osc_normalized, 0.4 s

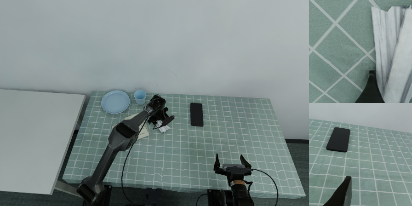R 168 -313 160, 95 -10 -31, -5 -99 16, 100. L 415 17 13, 0 -4 -100, -67 74 -3, 48. Camera -86 45 964, 56 0 -83, 4 -100 3

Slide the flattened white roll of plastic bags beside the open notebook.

[0.000, 0.000, 0.000, 0.000, 0.000, 0.000, -1.00, 0.040, 0.070, 0.000, 0.007, -0.006, -0.153, 0.10]
